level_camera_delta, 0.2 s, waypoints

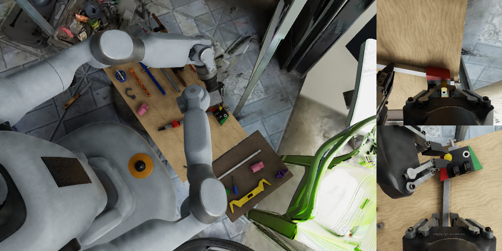R 39 1242 307, 3 100 6, 35 5 -94, 19. L 138 1224 340, 32 82 -48, 83 0 56, 12. Camera 1424, 0 98 21, 100 0 0

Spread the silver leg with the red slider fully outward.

R492503507502507503501 L498503501501500501488
